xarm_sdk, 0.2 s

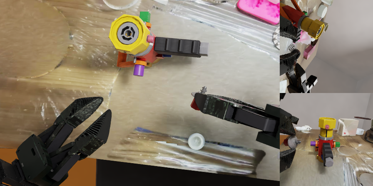R 200 -119 136, 31 87 -38, 1 -40 -92, 31. L 184 42 162, 66 -75 -4, -65 -59 48, 31. Camera 146 -210 901, 8 25 -96, 2 -97 -25
right.set_servo_cartesian([200.2, -118.9, 135.9, -112.4, -7.6, -16.2])
right.set_gripper_position(278)
left.set_servo_cartesian([183.9, 42.1, 161.8, 94.3, -61.4, 37.6])
left.set_gripper_position(282)

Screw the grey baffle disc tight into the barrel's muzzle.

right.set_servo_cartesian([200.0, -84.5, 142.0, -107.8, -2.1, -23.1])
right.set_gripper_position(0)
left.set_servo_cartesian([183.3, 44.4, 160.9, 94.9, -61.3, 37.5])
left.set_gripper_position(278)
